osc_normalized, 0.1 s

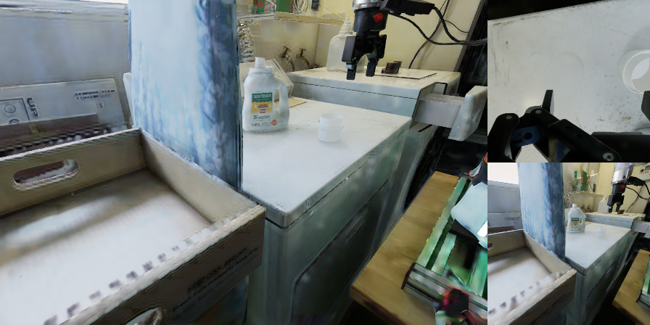R 354 -47 154, -2 0 -100, 13 99 0, 88. Camera 60 645 258, 67 -59 -46, -67 -74 -2

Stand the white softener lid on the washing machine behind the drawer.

[0.027, 0.072, -0.017, -0.001, -0.008, -0.009, -1.00]
